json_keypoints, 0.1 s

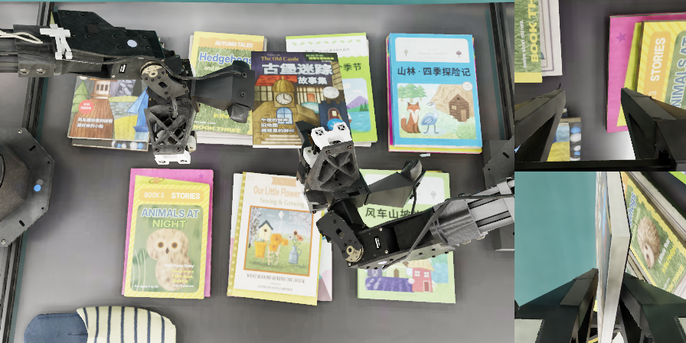R 64 -55 152, 88 31 -35, -37 3 -93, 8. L 70 129 107, -13 -6 -99, -99 -2 14, 39. Camera -169 0 809, 25 2 -97, 2 -100 -2
{"right": {"points": [-42.5, -92.3, 193.4, 68.9, -55.0, 165.0, 58.2, -54.2, 138.6]}, "left": {"points": [85.7, 136.2, 226.1, 40.2, 128.2, 111.5, 99.1, 129.4, 103.4]}}

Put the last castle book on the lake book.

{"right": {"points": [-9.2, -115.0, 189.9, 99.6, -76.9, 155.2, 91.8, -76.6, 136.8]}, "left": {"points": [85.5, 136.3, 226.0, 40.7, 128.2, 111.2, 98.5, 129.3, 103.4]}}
